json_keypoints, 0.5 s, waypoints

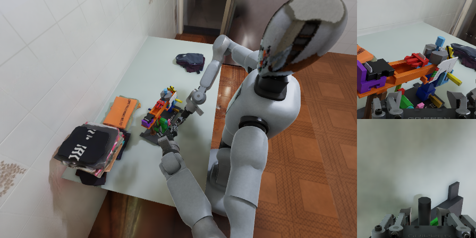R 397 -3 36, 39 62 -68, 9 71 70, 36. L 383 106 269, 48 -79 -38, -74 -60 30, 67. Camera 134 540 1041, 21 -53 -82, -93 -38 0
{"right": {"points": [349.8, -77.1, 117.2, 394.8, -22.2, 16.5, 399.6, 17.2, 55.5]}, "left": {"points": [325.2, 200.3, 314.8, 351.1, 79.8, 281.7, 415.3, 131.9, 255.7]}}

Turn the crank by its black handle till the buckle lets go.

{"right": {"points": [337.5, -94.8, 138.2, 381.7, -40.0, 36.9, 386.4, 0.5, 77.0]}, "left": {"points": [325.3, 200.4, 314.8, 350.9, 79.7, 281.8, 415.6, 132.2, 255.6]}}
